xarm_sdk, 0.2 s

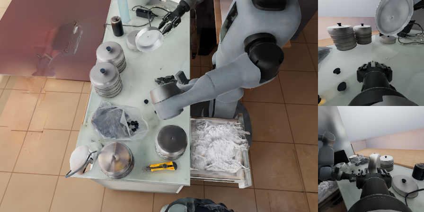R 366 -192 215, 64 69 -33, 68 -71 -17, 43. L 377 -14 10, 69 -50 -53, -58 -81 1, 18. Camera 315 693 1059, 3 -46 -89, -100 -7 0
right.set_servo_cartesian([365.6, -192.2, 215.0, -152.6, -68.3, 18.2])
right.set_gripper_position(363)
left.set_servo_cartesian([376.6, -14.3, 10.2, 179.4, -57.8, -35.2])
left.set_gripper_position(154)

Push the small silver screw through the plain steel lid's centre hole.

right.set_servo_cartesian([365.6, -192.4, 214.9, -152.6, -68.3, 18.1])
right.set_gripper_position(0)
left.set_servo_cartesian([377.8, -13.2, 7.9, 179.8, -57.9, -35.5])
left.set_gripper_position(147)
